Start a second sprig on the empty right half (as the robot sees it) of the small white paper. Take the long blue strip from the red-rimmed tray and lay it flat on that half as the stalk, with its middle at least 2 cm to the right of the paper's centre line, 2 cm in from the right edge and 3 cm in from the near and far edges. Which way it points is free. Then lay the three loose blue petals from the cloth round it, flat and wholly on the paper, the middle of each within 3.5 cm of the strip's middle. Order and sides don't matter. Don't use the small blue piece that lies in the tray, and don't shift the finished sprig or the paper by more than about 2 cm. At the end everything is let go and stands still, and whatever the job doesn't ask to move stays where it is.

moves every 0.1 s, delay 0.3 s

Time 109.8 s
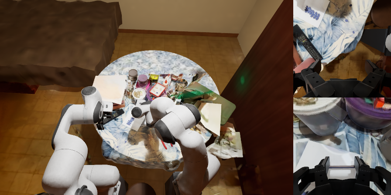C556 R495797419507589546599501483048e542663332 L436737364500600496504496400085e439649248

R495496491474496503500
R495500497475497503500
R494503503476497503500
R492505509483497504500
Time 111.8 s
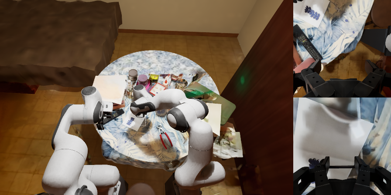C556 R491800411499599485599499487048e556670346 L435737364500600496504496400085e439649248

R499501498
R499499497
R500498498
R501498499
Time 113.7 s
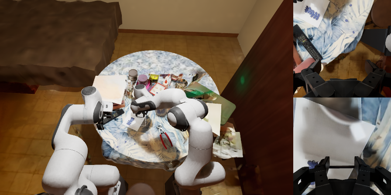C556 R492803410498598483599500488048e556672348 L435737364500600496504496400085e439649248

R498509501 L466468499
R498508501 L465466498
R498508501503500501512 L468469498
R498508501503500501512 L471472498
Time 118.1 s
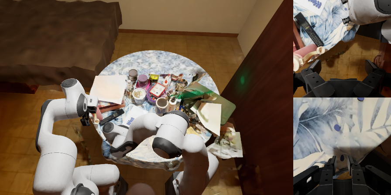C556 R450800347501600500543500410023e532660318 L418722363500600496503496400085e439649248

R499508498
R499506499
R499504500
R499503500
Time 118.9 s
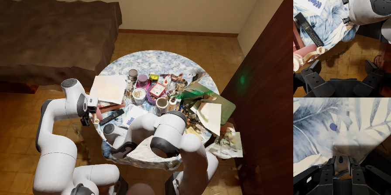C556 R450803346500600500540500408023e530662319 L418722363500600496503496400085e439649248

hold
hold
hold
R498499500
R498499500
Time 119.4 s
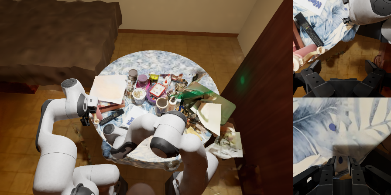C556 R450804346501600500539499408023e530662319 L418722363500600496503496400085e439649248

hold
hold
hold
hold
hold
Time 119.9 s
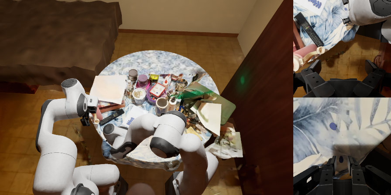C556 R450804346500600500539500408023e530662319 L418722363500600496503496400085e439649248

R500502501
R498505502
R498505503
R498505503
R498505502
R499504502
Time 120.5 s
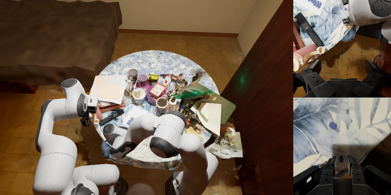C556 R450804346500600499538499408023e529662319 L418722363500600496503496400085e439649248

R499504501
R500503501
R500503501
R500502502
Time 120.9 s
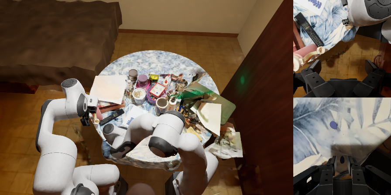C556 R449806347501600499538499408023e528663320 L418722363500600496503496400085e439649248

R499502502
R499502502
R499502502
R499502502
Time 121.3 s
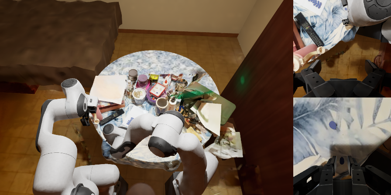C556 R449806347501600499538499408023e528664320 L418722363500600496503496400085e439649248

R499502502
R499502502
R499502502
R499502502
R499502502
R499501501
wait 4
R500500501
R500500500500500500483
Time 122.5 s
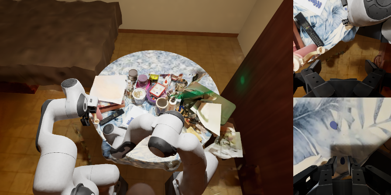C556 R449807347501600499538499408023e528664320 L418722363500600496504496400085e439649248

R500500500500500500483
R500500501500500500485
R503498500
R503498500
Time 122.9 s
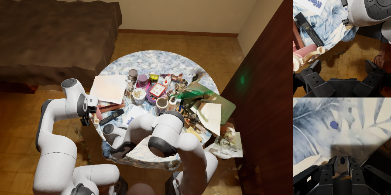C556 R449806347500600499539499408008e528664320 L418722363500600496504496400085e439649248

R504498500
R504498500
R504498500
R504498500
R504498500
R504498500
R504498500
R504498500
R504498500
R504498500
R504498500
R504498500
R504498500
R504498500
R503498500
R503498498
R502498497
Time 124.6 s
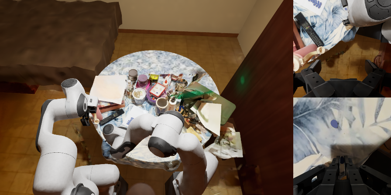C556 R449806347500600499539499408009e528664320 L418722363500600496504496400085e439649248

R501498497
R500498497
R499498498
R498498498
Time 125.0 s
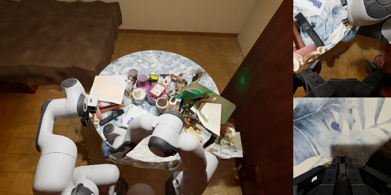C556 R450806347501600499538499408009e528664320 L418722363500600496504496400085e439649248

R497498498
R497498499
R497498499
R498499499
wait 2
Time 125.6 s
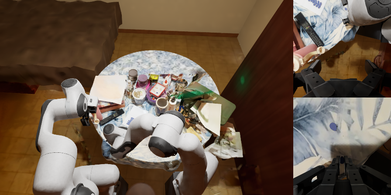C556 R450806347501600499539499408009e529663320 L418722363500600496504496400085e439649248

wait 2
R500493501500500500491
R500486502500500500491
R507479513500496500491
R513474523500491500491
R514478524500490501491
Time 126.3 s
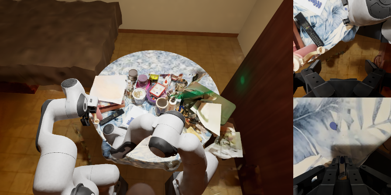C556 R450805347501600500539499408009e530662319 L418722363500600496504496400085e439649248

R520484531499488501491
R523492534499486501491
R526496536498483501491
R521499528498487501491
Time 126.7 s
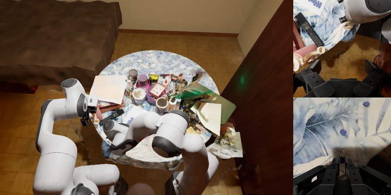C556 R452798354501600501546501411009e533660319 L418722363500600496504496400085e439649248

R521500529498486501491
R520500530499485501491
R522499534499483501491
R518500528499486501491
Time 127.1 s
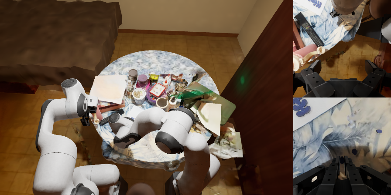C556 R460797365501600501559500419009e538659322 L418722363500600496504496400085e439649248

R518499532499486501491
R518499534499485501491
R519499539500482501491
R515500533500486501491
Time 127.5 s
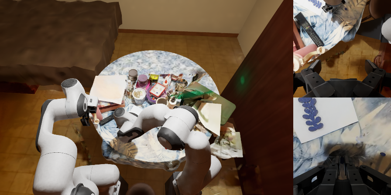C556 R466797374501600501570500428009e541659325 L418722363500600496504496400085e439649248

R515500536500485501491
R515502537499484500491
R517502542499482500491
R512504536499486500491
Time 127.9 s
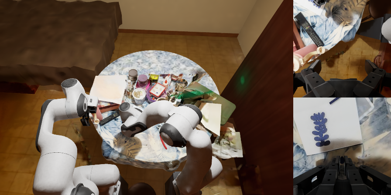C556 R473796383500600501579501439009e544659328 L418722363500600496504496400085e439649248

R513506539499485501491
R513508541499484501491
R515509545499482501491
R511509538500486501491
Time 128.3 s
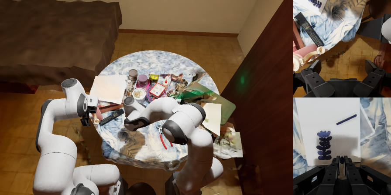C556 R480794393501600501587500451009e548659331 L418722363500600496504496400085e439649248

R513512540500482500491
R513514541500477500491
R510517536499476500491
R507520533499478501491
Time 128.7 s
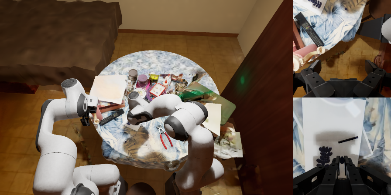C556 R486794403500600501594500465009e551661335 L418722363500600496504496400085e439649248

R502521523499485501491
R498520515500491501491
R495518510500495501491
R494515508500497501491
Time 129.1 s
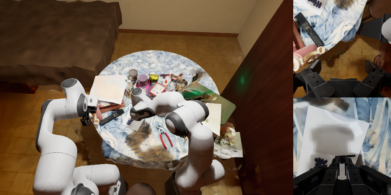C556 R490797411500600500599500485009e552664339 L418722363500600496504496400085e439649248

R494513509501497501491
R494512510501497501491
R494511510
R494510510
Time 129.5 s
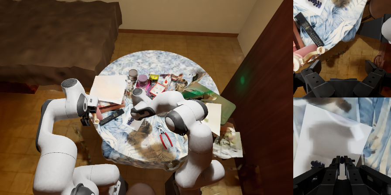C556 R490800411501600499599499487009e553666341 L418722363500600496504496400085e439649248

R494509510
R495509509
R495508508
R496507506
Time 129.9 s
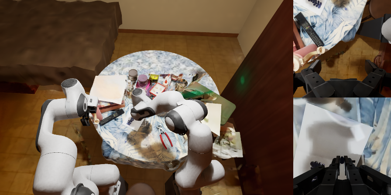C556 R490801411501600499599499488009e552667342 L418722363500600496504496400085e439649248

R497506504
R499504502
hold
R501500500
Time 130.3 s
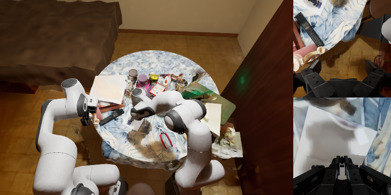C556 R489803413500600500599500489009e552669344 L418722363500600496504496400085e439649248

R502498500500501500514
R502497500501501500508
R502497499501501500508
R502497499
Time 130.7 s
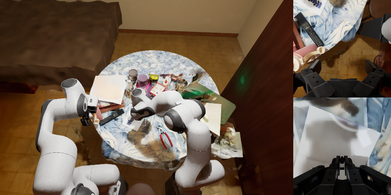C556 R488804413500600500599500490009e552670345 L418722363500600496504496400085e439649248

R502490497
R502483496
R497478483500503500500
R492474470500505500500
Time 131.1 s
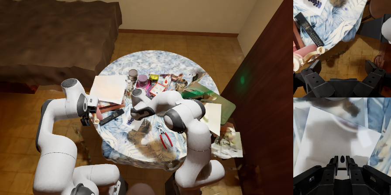C556 R488804414499600500599501490017e552670345 L418722363500600496504496400085e439649248

R493476465499506499500
R492481455499508499509
R491486449499509499509
R490490445499511499507
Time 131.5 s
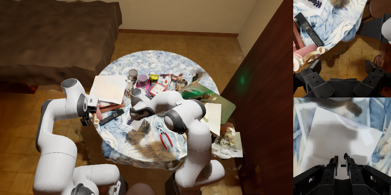C556 R485800411498600501599502489017e551668343 L418722363500600496504496400085e439649248

R488492442499511499500
R487493442499512499500
R487493443499512500500
R488493445499512500500
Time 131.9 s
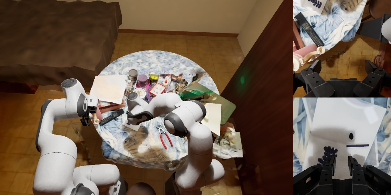C556 R480799399499600501598501482025e550664338 L418722363500600496504496400085e439649248

R489493445499512500500
R490493446500512500500
R489494446500513500500
R489495446500513500500
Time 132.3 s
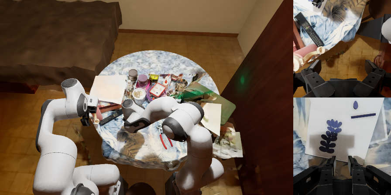C556 R473799385500600501597500474025e546661332 L418722363500600496504496400085e439649248

R490495448500512500500
R496495461500510500500
R498497467500510500500
R501499473500510500500
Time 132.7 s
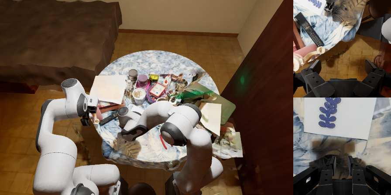C556 R467799371500600501594501465025e543659328 L418722363500600496504496400085e439649248

R501500475500510500500
R502501477500509500500
R503500482500508499500
R505501486500507499500
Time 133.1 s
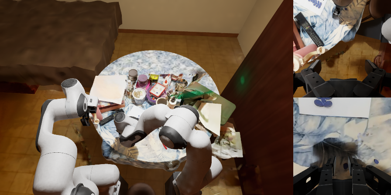C556 R464800363499600501591501459025e541659325 L418722363500600496504496400085e439649248

R506503490500507499500
R506505492500507500500
R506507492500507500500
R505507493500506500500
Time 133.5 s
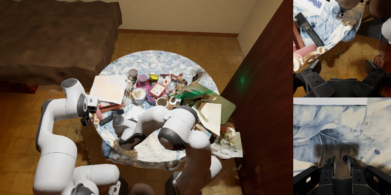C556 R463801359500600500590500456025e540659324 L418722363500600496504496400085e439649248

R505508493500505500500
R504509494500505500500
R505508495500504499500
R505506496500504499500
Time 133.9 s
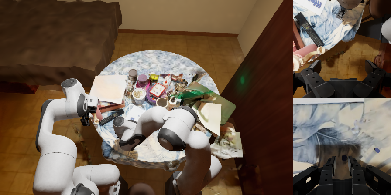C556 R463802358499600500588501453025e539659324 L418722363500600496504496400085e439649248

R505504497500503499500
R504502497501503500500
R504502498
R504502497
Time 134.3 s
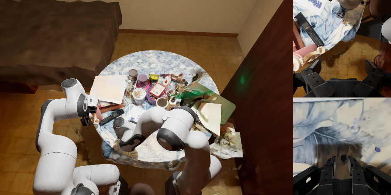C556 R463804357500600500588500452025e539660324 L418722363500600496504496400085e439649248

R504502497
R504500497
R502499498
R502498500
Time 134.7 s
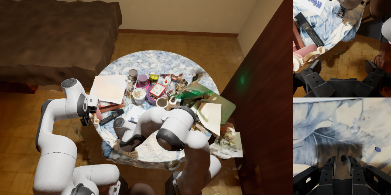C556 R464804357499600501587501450025e538660324 L418722363500600496504496400085e439649248

R501497501
R501497501
R501497501
R501497500
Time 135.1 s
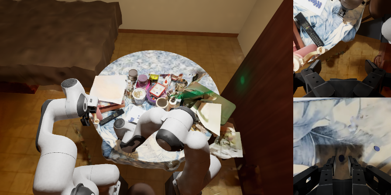C556 R464805357499600501586501450025e538660324 L418722363500600496504496400085e439649248

R501497500
R501498500
hold
hold
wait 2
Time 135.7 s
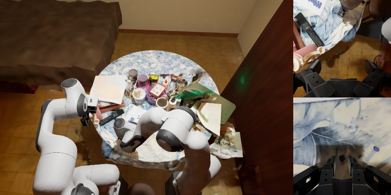C556 R464804357499600501586501450025e538659323 L418722363500600496504496400085e439649248

R499502501
R498504502
R497505503
R497507503
R497508503
R496508502
R496509502
R495510501
R495510501
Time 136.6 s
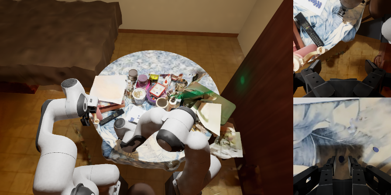C556 R465804357500600501586501449025e538659323 L418722363500600496504496400085e439649248

R495511501
R495511502
R495510502
R495509502
R494509502
R494509502
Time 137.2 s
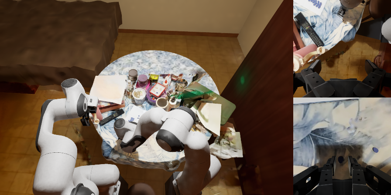C556 R465805357500600501586501450025e538659323 L418722363500600496504496400085e439649248

R494508502
R494506502
R494504503
R496501503
R497501502
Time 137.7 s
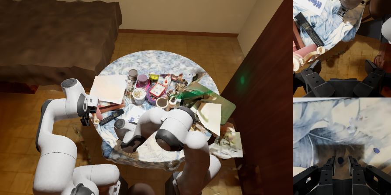C556 R464807357500600501587501450025e537660324 L418722363500600496504496400085e439649248

hold
hold
hold
hold
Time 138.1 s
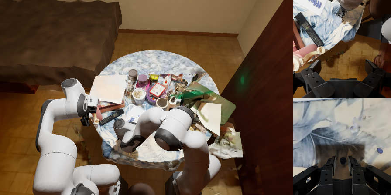C556 R463807357499600501586501450025e537661325 L418722363500600496504496400085e439649248

R500500500
hold
R500500500499500499483
R500500500499500499483
R499500501499500500486
R501500500
R504499498
R505499497
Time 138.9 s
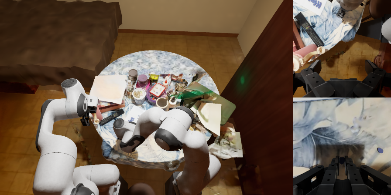C556 R463806358500600501586501450011e536661325 L418722363500600496504496400085e439649248

R505499497
R505499497
R505499497
R505499497
R505499497
R505499497
R505499497
R505499497
R505499497
R504499497
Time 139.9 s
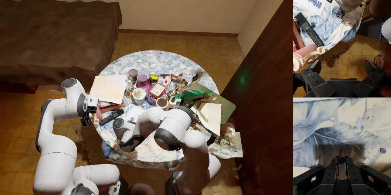C556 R462806358499600501586501450011e536661325 L418722363500600496504496400085e439649248

R504499497
R504499497
R503499498
R503499498
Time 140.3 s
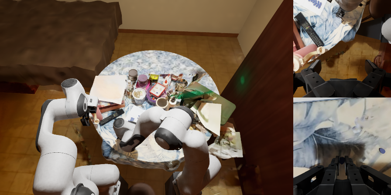C556 R463806358499600500586501450011e537661325 L418722363500600496504496400085e439649248

R502499499
hold
hold
hold
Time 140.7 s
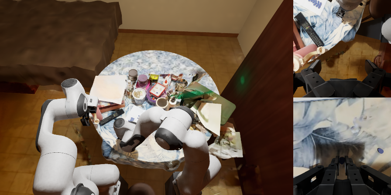C556 R463806357500600500587500450011e537661325 L418722363500600496504496400085e439649248

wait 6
R499492501501500500489
R499485502500500500489
R505477513500498500489
R511471525500495500490
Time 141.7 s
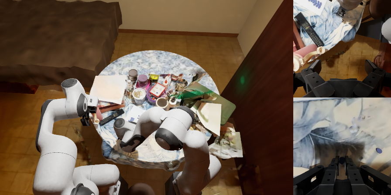C556 R464806357500600500586500450011e538660325 L418722363500600496504496400085e439649248

R511473527501495501490
R516479534501494501490
R517486536501493501490
R519491539500492501490
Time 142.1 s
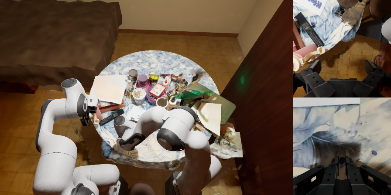C556 R467801361501600499588498453011e540659324 L418722363500600496504496400085e439649248

R513494530500494501490
R512494532500493501490
R511494535500492501490
R513494540500491501490
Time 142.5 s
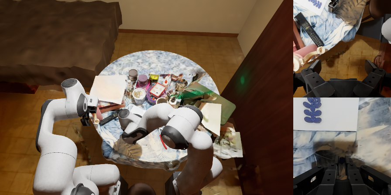C556 R474799372501600499591498459011e545657325 L418722363500600496504496400085e439649248

R508495534500494501490
R509497537500494501490
R509499539500493502490
R511500543500491502490
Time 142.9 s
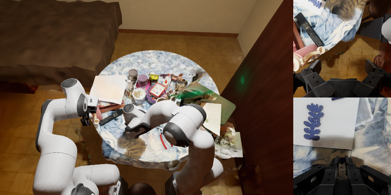C556 R481797381502600499594498467011e548657327 L418722363500600496504496400085e439649248

R507502536500493502490
R508505539500491501490
R508508541500489501490
R506512537500488501490
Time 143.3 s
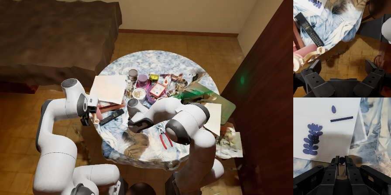C556 R487796390502600499597498474011e551658330 L418722363500600496504496400085e439649248

R504516534500489501490
R500517525501493501490
R496516518501496501490
R493514514502497500490
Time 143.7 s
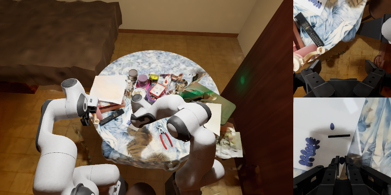C556 R492797398501600498599499485011e553660334 L418722363500600496504496400085e439649248

R492512513503498500490
R492510514503498500490
R492509514504499501490
R492507515504499501490
